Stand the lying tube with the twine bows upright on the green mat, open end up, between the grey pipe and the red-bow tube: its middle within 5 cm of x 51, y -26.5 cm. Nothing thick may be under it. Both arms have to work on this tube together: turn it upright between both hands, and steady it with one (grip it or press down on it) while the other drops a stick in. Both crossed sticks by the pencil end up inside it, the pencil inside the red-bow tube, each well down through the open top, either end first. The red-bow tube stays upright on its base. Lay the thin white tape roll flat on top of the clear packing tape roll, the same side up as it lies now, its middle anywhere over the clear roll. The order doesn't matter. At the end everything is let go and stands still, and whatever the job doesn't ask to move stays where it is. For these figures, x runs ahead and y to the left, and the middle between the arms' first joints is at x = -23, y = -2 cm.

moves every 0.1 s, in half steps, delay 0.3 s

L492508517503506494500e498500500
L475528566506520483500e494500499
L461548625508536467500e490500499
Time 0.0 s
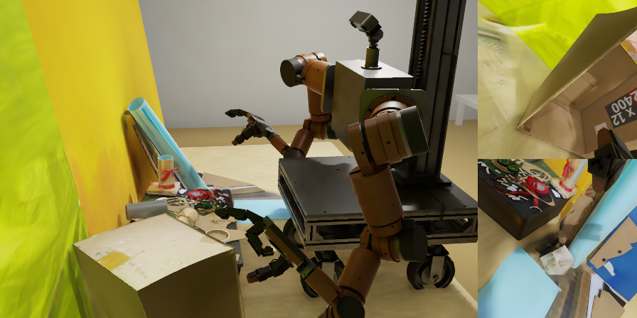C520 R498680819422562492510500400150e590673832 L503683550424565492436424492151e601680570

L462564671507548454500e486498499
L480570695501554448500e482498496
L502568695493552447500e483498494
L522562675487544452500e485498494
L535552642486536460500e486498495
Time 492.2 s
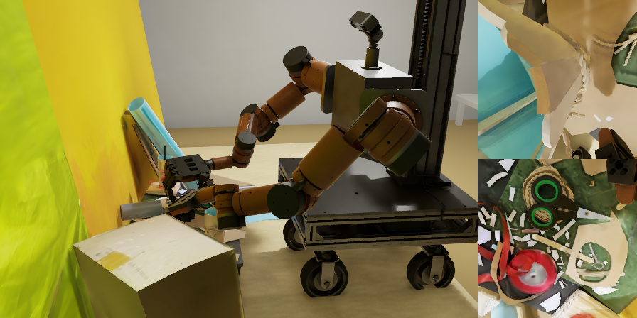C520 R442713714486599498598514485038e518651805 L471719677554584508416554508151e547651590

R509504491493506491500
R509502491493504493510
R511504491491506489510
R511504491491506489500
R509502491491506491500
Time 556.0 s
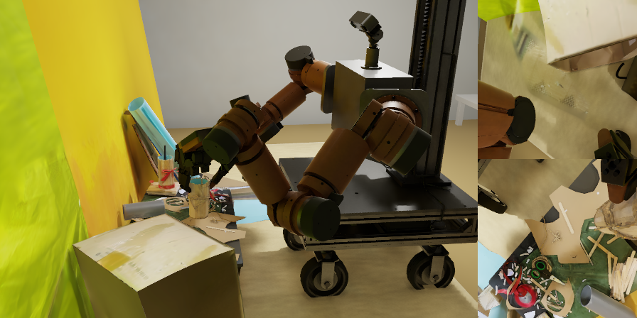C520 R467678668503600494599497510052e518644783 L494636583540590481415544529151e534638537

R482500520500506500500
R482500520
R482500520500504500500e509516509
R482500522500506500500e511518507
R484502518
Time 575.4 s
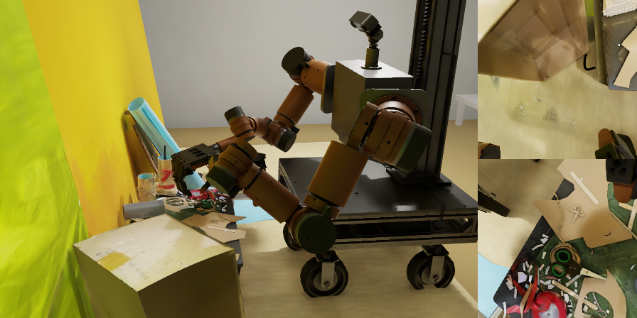C520 R461697696515597482598483491044e535665800 L505674627522591465428539558151e548661559

R513518489 L503522514500504502500e507504495
R515516488498498498500 L501524510
R515518488e494496501 L501526510500504500500
R513518487500496500500e492494501 L501526510
R511518489 L501526510500504500500
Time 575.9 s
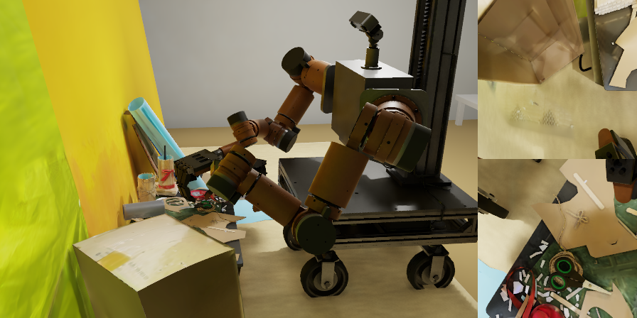C520 R464701692516597482598482494044e535666799 L506680630519591464430538560151e551662559

R513518489498498500500 L501526510
R515518488 L501526510500502500500
R513518487500496498500e492494497 L501526510500504500500
R514518485e488490499 L501526510
R505510494 L501526508500504500500
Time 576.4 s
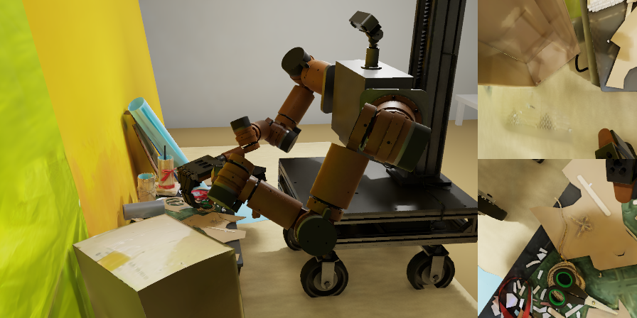C520 R468706689517597481598482497044e536666799 L506688633518592464432538562151e553664561

L501526508
L499526510500502500500
L499526510500504500500
Re485492505 L501526508
Re483490506 L501526508498502500500
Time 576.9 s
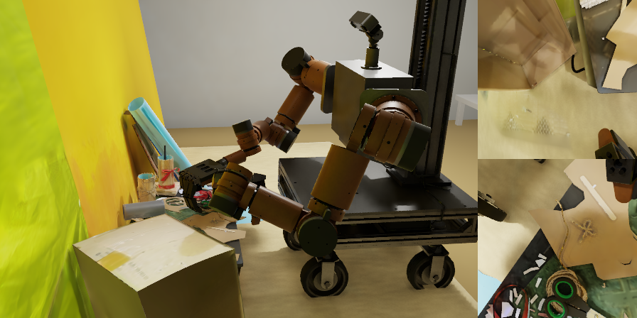C520 R470709687518596481598481498044e535665798 L506695635516592463434538565151e555665563

L501526508498504500500
L499524510
L499524508
L499526506500502500500
L502524504
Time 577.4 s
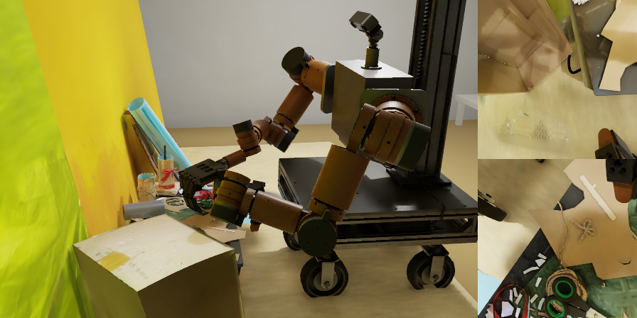C520 R470709687518597481598481498044e534664798 L505702638515591462436538566151e557666565

Re483490504 L502520504
Re483488504 L500518504
L500516502500502500500
L502514502
L502514502
